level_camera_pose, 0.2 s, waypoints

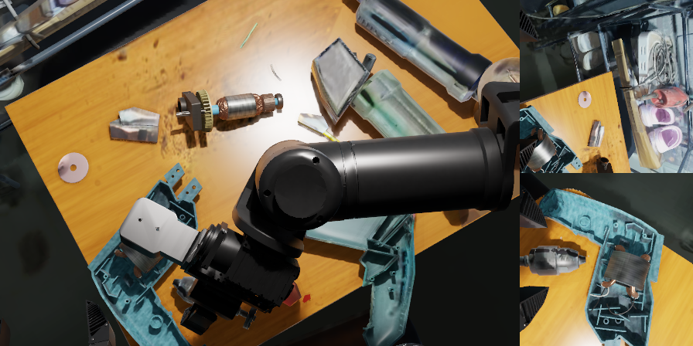R -67 961 13, -24 96 -12, 42 21 88, 61. L -246 897 -4, -17 58 79, 98 0 21, 94. Camera 1037, 0 99 17, 100 0 0
R483740253476596488542521588061 L439724249483558579598500521094

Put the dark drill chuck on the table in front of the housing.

R483731254475596489541521589085
